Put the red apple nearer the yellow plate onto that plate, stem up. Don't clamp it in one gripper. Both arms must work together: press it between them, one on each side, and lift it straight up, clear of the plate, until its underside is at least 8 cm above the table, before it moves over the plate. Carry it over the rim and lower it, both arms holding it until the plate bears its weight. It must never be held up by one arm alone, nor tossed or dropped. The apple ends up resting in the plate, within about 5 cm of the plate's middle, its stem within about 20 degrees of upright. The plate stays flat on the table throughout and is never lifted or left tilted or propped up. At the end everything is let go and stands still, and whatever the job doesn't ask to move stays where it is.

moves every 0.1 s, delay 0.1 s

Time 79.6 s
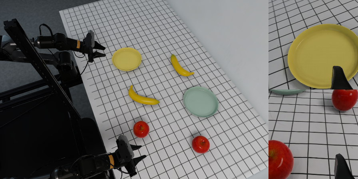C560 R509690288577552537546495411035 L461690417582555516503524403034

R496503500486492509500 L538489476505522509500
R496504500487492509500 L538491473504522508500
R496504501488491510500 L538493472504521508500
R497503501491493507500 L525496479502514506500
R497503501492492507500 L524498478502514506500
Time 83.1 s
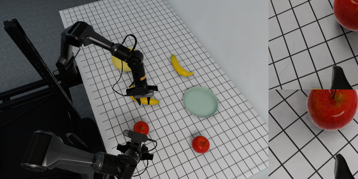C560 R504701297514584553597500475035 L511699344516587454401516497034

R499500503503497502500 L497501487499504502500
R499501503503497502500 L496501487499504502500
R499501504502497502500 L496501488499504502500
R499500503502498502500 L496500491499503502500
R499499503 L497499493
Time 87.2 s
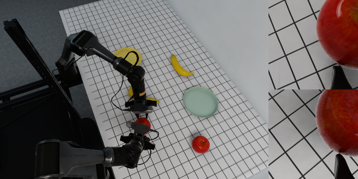C560 R505704308510583555597503477035 L509705331511589455401513501034

R497467502 L494463490
R498476502 L494472490
R499481502 L495477490
R500487503 L496483490497501498500
R500490503 L496486490497501498500
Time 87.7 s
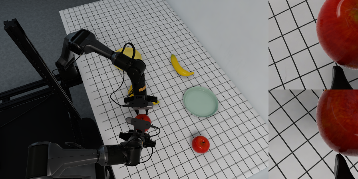C560 R505695308508584554597505478035 L509696331510589456401512501034

R500493503 L497488490497501498500
R501493503502500498500 L497488490497501498500
R501493503502499498500 L497489491497501498500
R501493503502499497500 L497489490497501498500
R501494503502500497500 L497490491497501498500
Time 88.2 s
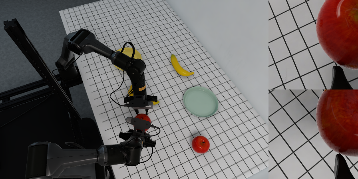C560 R505694308508583554597505478035 L509695331510589456401512501034

R501496503 L497492492
R501498502 L498494492
R501499502 L498496492
R501499502 L498496492
R501499502 L498496492
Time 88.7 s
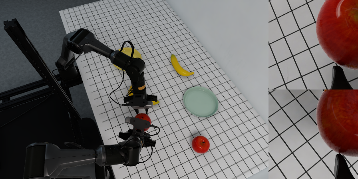C560 R505693308510583555597503478035 L509694331511589456401513501034

R501499502 L498496493
R501499502 L498496493
R501499502 L498496493
R501499502 L498496493
R501499502 L498496493
R501499502 L498496493
R501499502 L498496493
R500499503 L498497494
R500499504501500500500 L497497495
R500499507 L497497498499499500500
R500499510501499500500 L496497501
R499499515502498500500 L495498507499498500500
R499499519502497500500 L494499511498497500500
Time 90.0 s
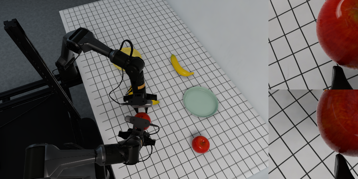C560 R504693310509583555598503479035 L508693333512589457401513501034

R499500525502496500500 L494500518498496500500
R500499530502496500500 L495501523498494499500
R500499537503495500500 L494502530499493499500
R499498542503495499500 L494502534499493499500
R499498545504495499500 L494502537499492499500
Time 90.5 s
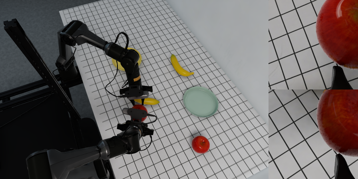C560 R501693320504582557599503487035 L504693343514590458401512494034

R500499547503495499500 L494502539499492498500
R501498538503496499500 L496501529499494498500
R501498538503496499500 L497501530499494498500
R501498542503495499500 L495501533499493499500
R501498543504495499500 L495501534499493499500
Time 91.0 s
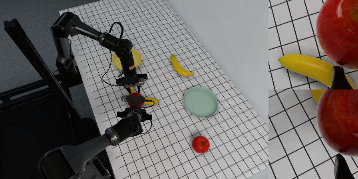C560 R499693335498581559600505496035 L499693358518590461402513486034

R500497544504495498500 L495502536499492499500
R500497546504495498500 L494502537500492499500
R500497546504495498500 L494502537500492499500
R499497547504495498500 L494503538500492499500
R499496549504494498500 L493503540500492499500
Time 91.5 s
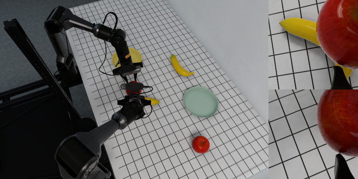C560 R497694353492579561600505507035 L495692376522591465404514475034

R498496548504494498500 L493503538500492500500
R498496548504494498500 L492503539500492500500
R496496549504494499500 L491504540499492501500
R495496548504494499500 L490504538499492501500
R494496548504494499500 L488505538499492502500
